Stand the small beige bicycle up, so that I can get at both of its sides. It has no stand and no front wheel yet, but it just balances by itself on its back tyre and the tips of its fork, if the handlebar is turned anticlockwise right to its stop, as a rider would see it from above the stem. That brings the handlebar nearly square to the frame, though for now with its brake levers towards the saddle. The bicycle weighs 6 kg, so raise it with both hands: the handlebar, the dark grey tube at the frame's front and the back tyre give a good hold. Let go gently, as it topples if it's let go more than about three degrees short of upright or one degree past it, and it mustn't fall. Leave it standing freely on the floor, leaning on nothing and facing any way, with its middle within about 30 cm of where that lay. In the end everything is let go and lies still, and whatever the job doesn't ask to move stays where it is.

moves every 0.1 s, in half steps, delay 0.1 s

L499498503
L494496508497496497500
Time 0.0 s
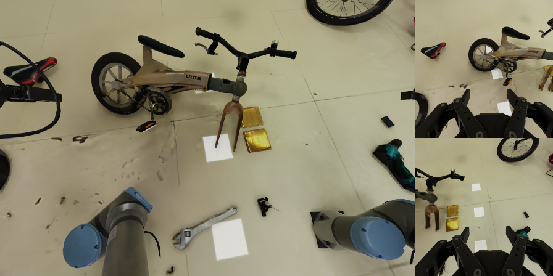C568 R644600321498587549600500504087 L390601318500587549600500499088

L489490518496492493500
L485484530492486490500
L480480540490482489500
L475480552487478487500
L471484565485474486500
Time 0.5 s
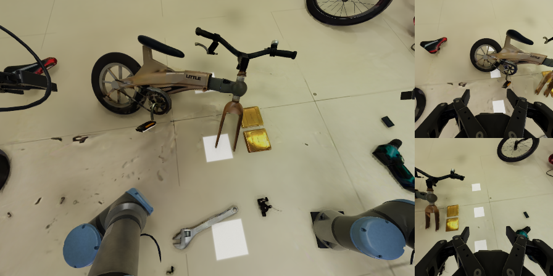C568 R644600321498587549600500504087 L387598324502590544599494509088

L469488578484470484500
L471494590482466483500
L473502602480464485500
L477512613477462489500
L479524621476462491500
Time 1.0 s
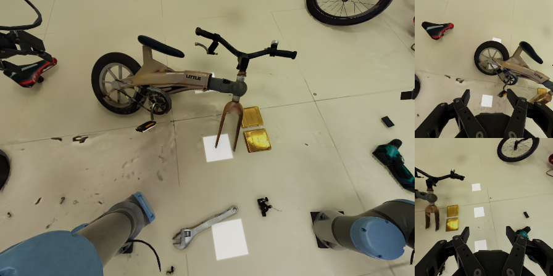C568 R644600321498587549600500504087 L380597344503595531592486535088

L488538628476460491500
L496550632477460495500
L507562635478458499500
L515574634479460501500
L525586631480460503500
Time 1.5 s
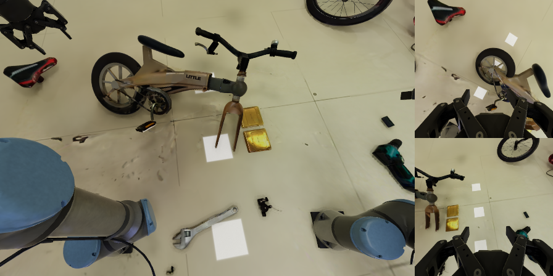C568 R644600321498587549600500504087 L379607373500599513575491565088

L533594624481462506500
L540598615482464508500
L547600604484466509500
L550600593487470511500
L550598580489472512500
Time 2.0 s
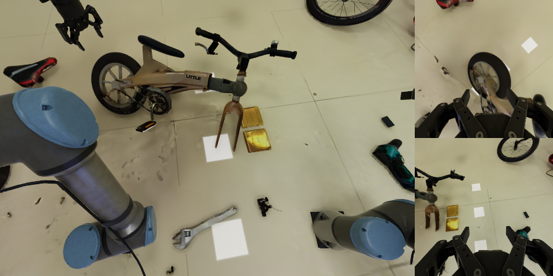C568 R644600321498587549600500504087 L387629400493600498553506585088

L548590568491476511500
L544580555492480509500
L537566542494484508500
L528550528498488507500
L518530517499492504500
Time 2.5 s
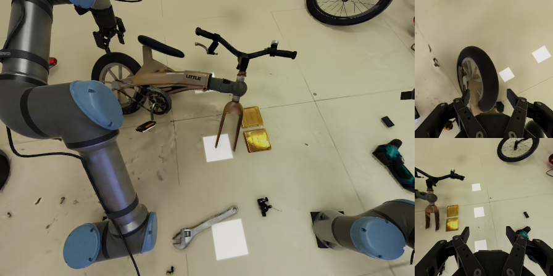C568 R644600321498587549600500504087 L397647414486598490537515592088

L509512508
L503504503
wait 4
R497498503
R490492514497492499500
R477484531496484495500
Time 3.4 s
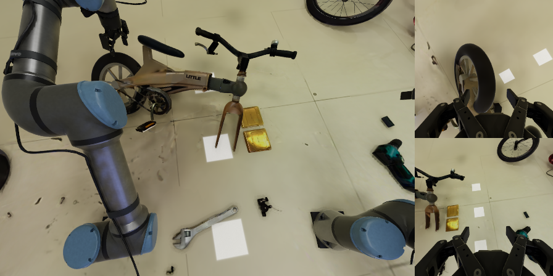C568 R643600322498587549600500505087 L399650415485598489535515593088

R463476548493476492500
R449472563491470491500
R437472578489462491500
R426474594489454491500
R415480606489450491500
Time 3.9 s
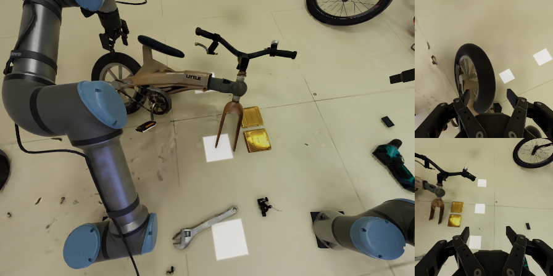C568 R633594335493590542596495527087 L399650415485598489535515593088

R404488618488446489500
R397500627488442489500
R391512635487438492500
R386528639488436496500
R382544638489436497500
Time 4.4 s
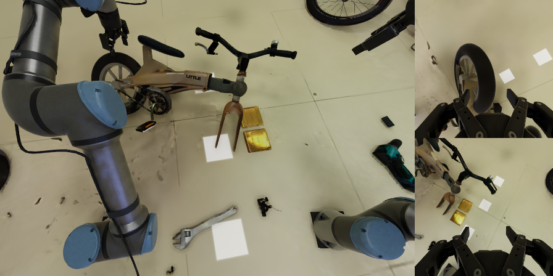C568 R608594367482595526570494571087 L399650415485598489535515593088

R381562637491436499500
R384576632489436499500
R387588622490438501500
R392598612492440503500
R400606599494444506500
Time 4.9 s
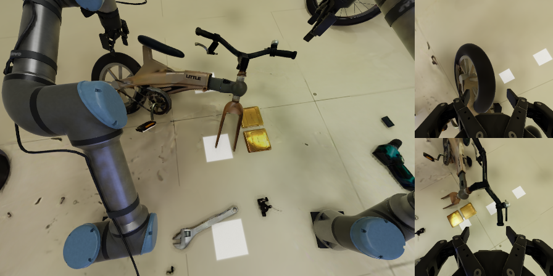C568 R581612396474596507527500596087 L399650415485598489535515593088

R408608585494448508500
R417606572494454508500
R427600560496460508500
R440592547498466507500
R453576535498472507500
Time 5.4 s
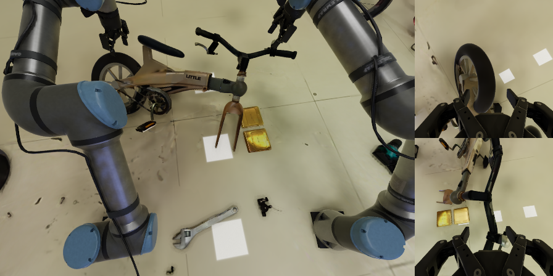C568 R563635413468594493491504600087 L399650415485598489535515593088

R464558525499478504500
R477534514499486503500
R489516506
R498504501
hold
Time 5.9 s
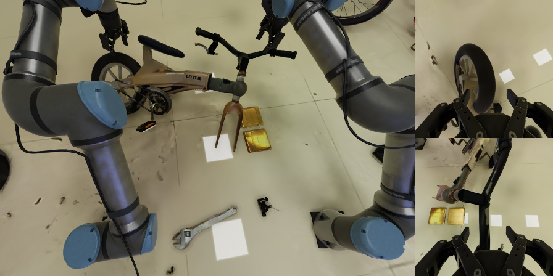C568 R558643416467594489481504598087 L399650415485598489535515593088

hold
hold
R496510495500500500488 L501510497496500501500
R495518491500500500488 L501520496
R494520489501500502490 L503524495494500502500
R497510492 L501516496
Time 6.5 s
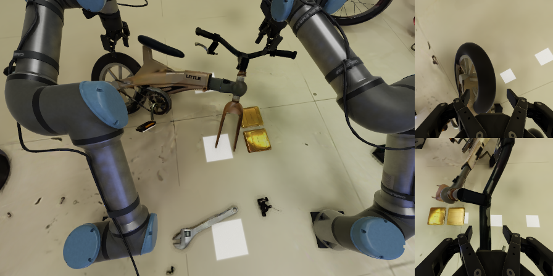C568 R558646415466594489480504598075 L399653415484598487535518592088

R496510495501500502488 L501512496496500501500
R497512497500500500488 L499516496496500501500
R494514496500500500489 L499518496495500504500
R496510495 L499518496
R497504497 L499510498
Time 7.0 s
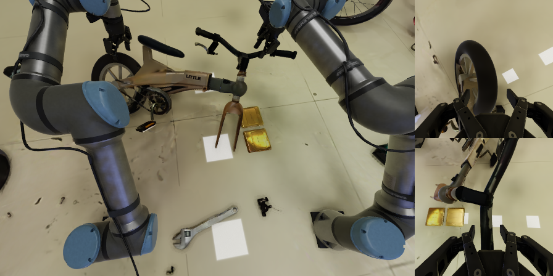C568 R557649414466593489480504598063 L399656414483597484534521592088

R497504497502500499494 L497508499498500501500
R495506497502500499494 L497506497
R495508497500500500495 L497510497496500501500
R496506499 L499510496
R497508499 L497506499496500501500
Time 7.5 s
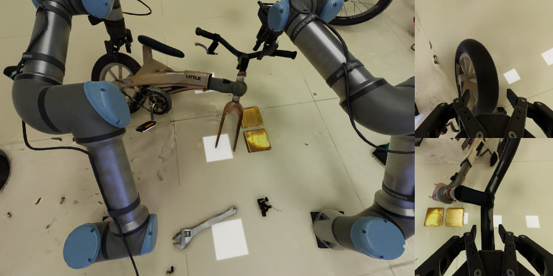C568 R556651414466593490480504598057 L399658414482597483534523591088

R497508499 L499508498
R497508499 L497506499
R496504499 L497506499
R497504499 L497506499498498501500
R497506499 L497504499
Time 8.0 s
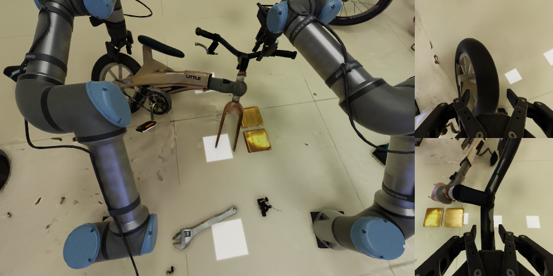C568 R556652413466593489480504598057 L399660413482596481534524591088

R497506499 L497504497
R496504499 L497506497498500501500
R496504499 L497504497
R497504499 L497502499
R497504499 L497504499
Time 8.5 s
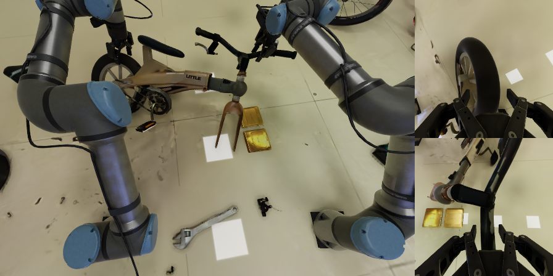C568 R556653413466593489480504598057 L399661413482596480533526591088

R497504499 L497504499499500503500
R496504499 L497504499
R497504499 L497506499
R497504499 L497504499
R497502499500500500460 L497504499498500501460
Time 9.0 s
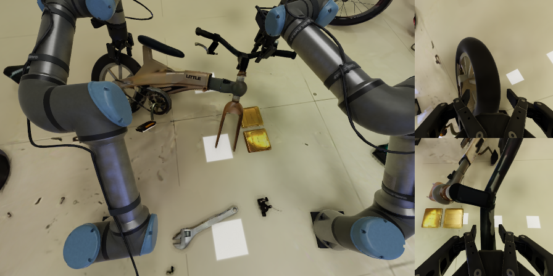C568 R555655413466593489480504598057 L398662413481596479533527591088

R497498499502500499460 L497500499498500501460
R497498499502500499460 L498498501500500500460
R500498500500500500462 L500500500500500500460
R500498500501500502464 L497500499500500500460
R500498500501500502464 L499500498500500500460
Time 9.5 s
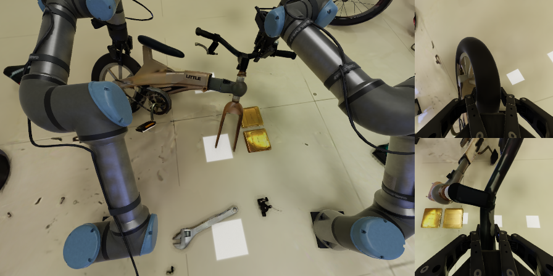C568 R555655413466594489480504598036 L398663413481596478533527590057

R498498501501500502464 L499500498500500500460
hold
hold
hold
hold
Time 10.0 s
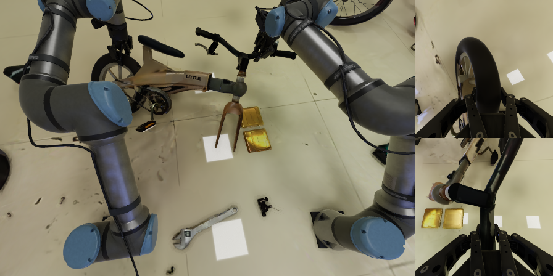C568 R555655413466593489480504598036 L398663413481596479533527590057

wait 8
R500488500 L499496498
R499480498 L499494498502500499490
R498472494504500499490 L498492494
R496470493506500498490 L497488492506500498490
R494464489509500497490 L497486491508500497490
R494464487510500499490 L496484489509500497490
R494470489508500499490 L497488491506500498490
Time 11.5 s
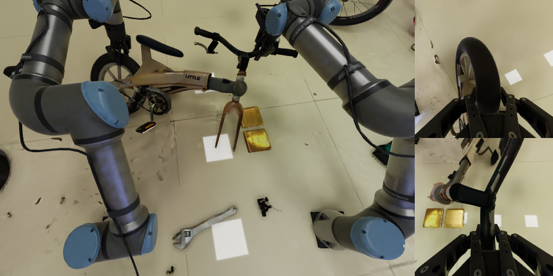C568 R555650411468594493480501598036 L398660411482597483533523591057

R492468490508500499490 L497488491506500498490
R492468490508500497490 L495486491508500497490
R491462484510500499490 L496484487509500497490
R494470489508500499490 L497488491508500497490
R492472488508498499490 L497488491506500498490
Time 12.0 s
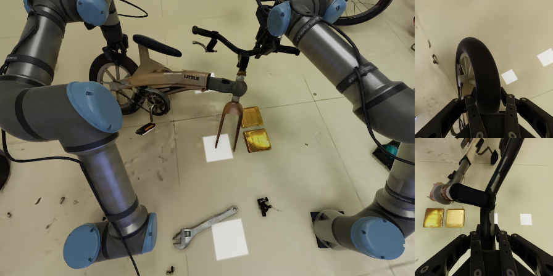C568 R553645408469595498480496598036 L397658408483598488534517593057

R490468489508496499490 L494488489505500496490
R486464484509496501490 L496486487507500496490
R486464484509496501490 L496484487509500497490
R489472487509498501490 L497488491508500497490
R485472488509496503490 L497490491506500498490
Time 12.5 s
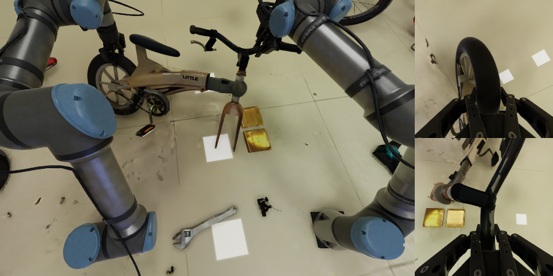C568 R552639405469595503478490597036 L396656406486599493534511593057

R483472487509494503490 L497490491505500496490
R480468484510490505490 L496486487508500497490
R479468482510490505490 L496486487507500496490
R478470480510490505490 L496486487508500497490
R482472483508492504490 L497490491507502496490
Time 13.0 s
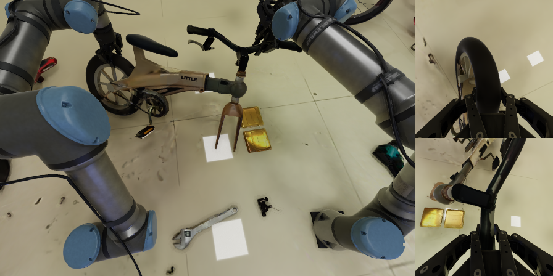C568 R549635402467594507474484595036 L395654403488599497534507594057

R482472483508492504490 L496490489508502497490
R482474483508492504490 L496490489508502497490
R480470479510492505490 L496488487508500497490
R478470480510492505490 L496488487507500496490
R479470482510490505490 L497488486507500496490
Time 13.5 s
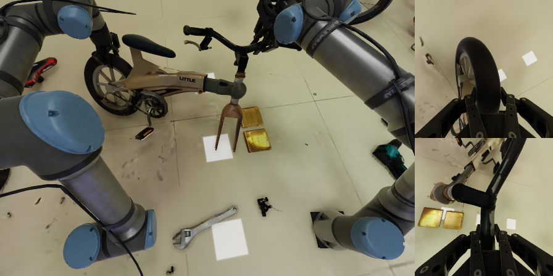C568 R546630398464593510469478592036 L394652401490599503535501594057

R482474483508492504490 L496490489508500497490
R481474481508490504490 L498490488508500497490
R480474479508492504490 L498490488508500497490
R478474480509490503490 L497490486507502496490
R480474479509492503490 L497490486507502496490
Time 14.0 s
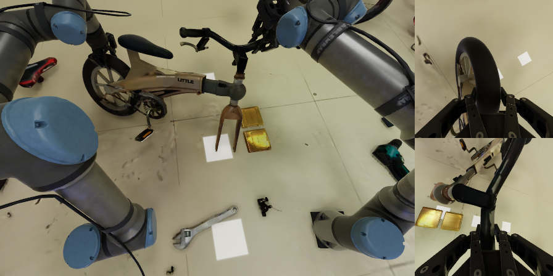C568 R543625394461591514464471589036 L393650398492599509535495594057

R480474479509490503490 L497490486507502496490
R480476479508490504490 L498490488506500498490
R480476479508490504490 L498490488506500498490
R480476477508492504490 L497490486508500497490
R479476475509490503490 L497490486507502496490
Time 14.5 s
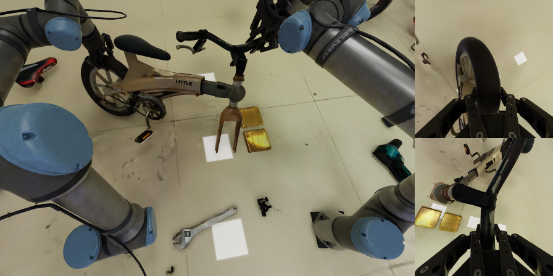C568 R539620389458589516458465584036 L391648394494599514535489593057

R480476477509490501490 L497490486507502496490
R480478477509490501490 L497492486507502496490
R482476478509492501490 L497490486508500497490
R482478477509492503490 L497492486508500497490
R482480477507490502490 L497492486508500497490
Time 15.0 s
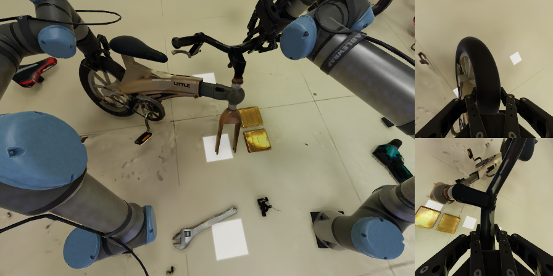C568 R535616385456588519453460579036 L390646391497598519536484592057

R481480475507490502490 L497492486507500496490
R482482477507490502490 L497492486507502496490
R481480475509492501490 L497492486507502496490
R482480477509492501490 L497492486508502497490
R486486484505494503490 L499494490
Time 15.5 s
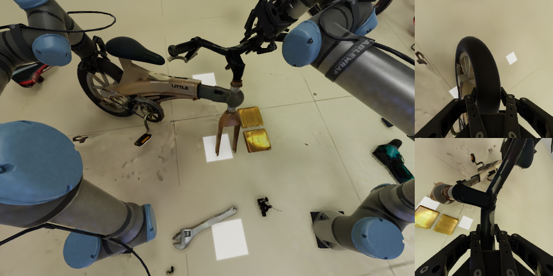C568 R532612380454586521449455573036 L389645388499597524536478591057

R486488484505494503490 L497494491504500499490
R483486480505492503490 L497494491506500498490
R481482475508492499490 L497494486508500497490
R481484475508490499490 L497494486508500497490
R481484475508492499490 L497494486507502496490
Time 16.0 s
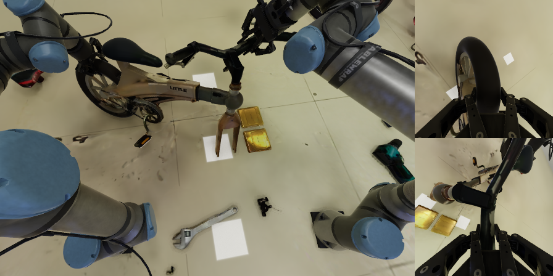C568 R528609375452585522445451568036 L388644385500596528536473590057

R481484475507490502490 L497494486507502496490
R487488481504494501490 L497494491
R485490482504494501490 L497496491504500499490
R485488480506494500490 L496496489506500498490
R480486473507490502490 L495494485508500497490
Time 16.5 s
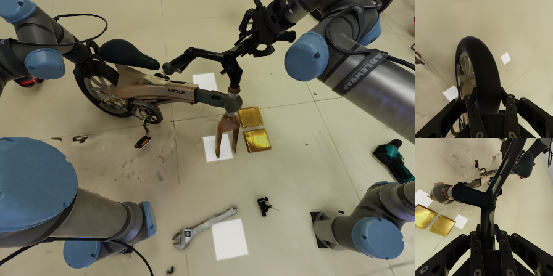C568 R525607371450584523442448562036 L388643383502595532536469588057

R480486473507490502490 L497494486508502497490
R481488475506490500490 L497496486506502498490
R482488472508492499490 L496496487508502497490
R487490481506494500490 L497496491
R487492479504494501490 L499496490505500496490
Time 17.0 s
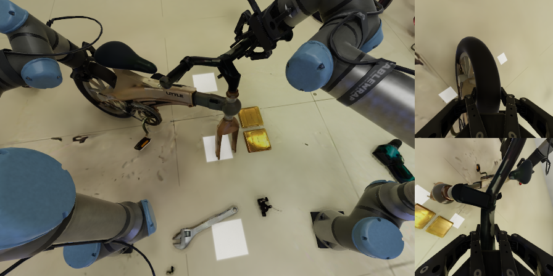C568 R521604365448582524438445555036 L386643379504593537536464586057

R485492480504492501490 L496496489505500496490
R480490471506490500490 L497496484508500497490
R480490473508490499490 L496496487508502497490
R482492472508490499490 L496496487506502498490
R483492474506490500490 L497496486505502496490
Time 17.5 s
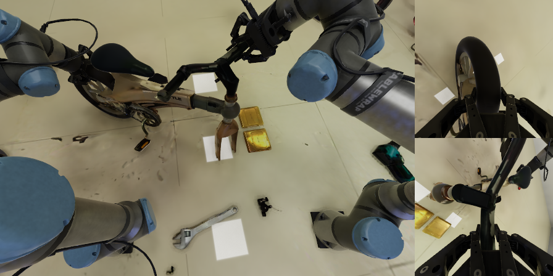C568 R518602359447581525434442549036 L385642377506591542535459584057

R487494479504492499490 L496496489
R487494479504494499490 L496498489506500498490
R485494475506494498490 L496498489506500498490
R482494472506492498490 L496498487508500497490
R482494472506490498490 L496498487508500497490
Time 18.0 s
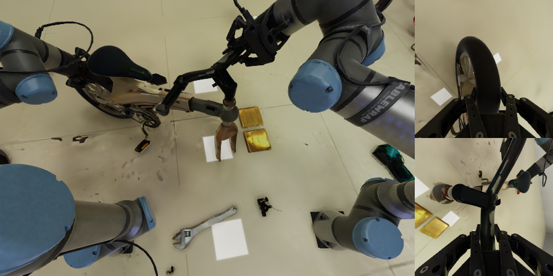C568 R514600354446580525431441542036 L384642374508589545535455582057

R483494474506490498490 L497498486508500497490
R485496473506492500490 L498498488506502498490
R487496479506494500490 L499498490504502499490
R487498481504494499490 L497498491504502499490
R488498483504494499490 L497498492506500498490
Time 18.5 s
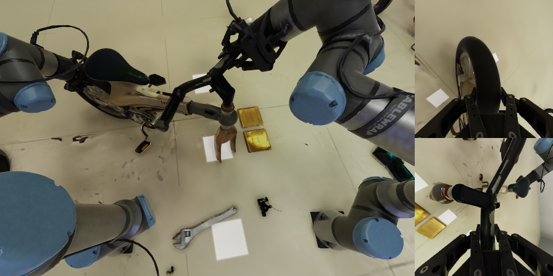C568 R511598348444579525429439534036 L383641371510586549535451580057

R491498484504494499490 L497498492
R491498486504494499490 L498498494
R491500486 L498498494504500499490
R492500488502496499490 L498498494
R494500487 L498498494
